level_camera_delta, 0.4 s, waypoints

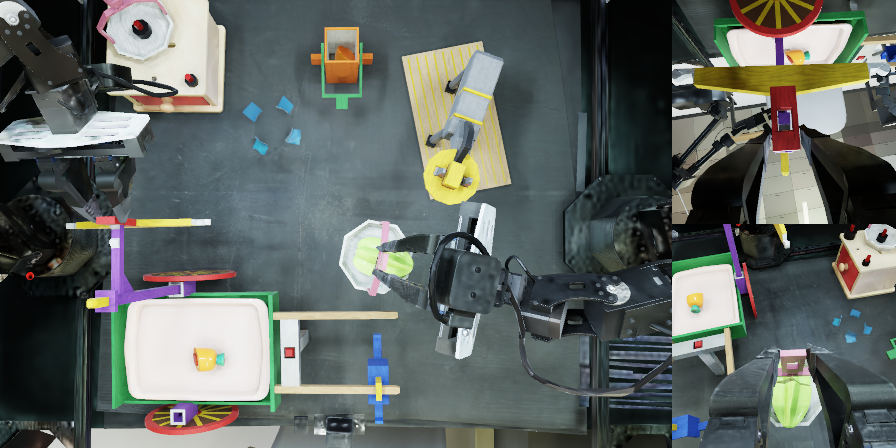R 48 550 -25, -85 50 16, 19 1 98, 18. L -263 561 28, 9 68 -73, 99 -11 3, 22. Camera 852, -1 100 3, 100 1 0

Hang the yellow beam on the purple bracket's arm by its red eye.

R499500500501501499487 L500499496500500500488
